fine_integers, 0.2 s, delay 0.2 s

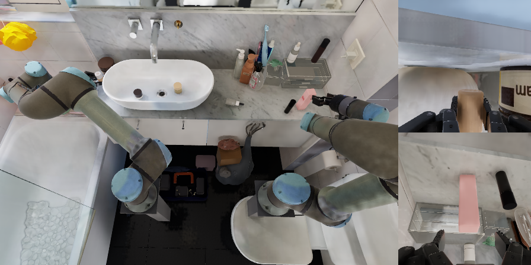R 444 -531 158, 75 12 -65, -15 99 1, 71. L 615 599 40, 25 -95 -17, 97 26 0, 33. Camera -185 36 988, 45 1 -89, 2 -100 0
44392,-53054,15840,-1742,22704,878,7111,61473,59904,4014,11217,14625,-9441,3321

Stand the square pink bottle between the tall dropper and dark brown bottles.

44473,-52797,14396,-1581,22621,768,7048,61469,59905,3988,11208,14612,-9454,19
